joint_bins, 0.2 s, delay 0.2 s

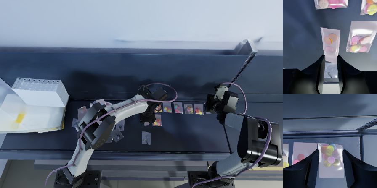R joints -13 96 39 18 -10 -7, 390 -376 35, 78 -1 -62, -3 -100 -1, 45. L joints -49 123 96 -53 -9 -50, 281 -9 38, 22 -1 -98, 2 -100 2, 23. Camera -83 35 898, 53 -1 -85, 1 -100 2

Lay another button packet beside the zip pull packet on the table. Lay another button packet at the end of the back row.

128 130 128 130 128 128 122 128 129 128 129 128 128 59
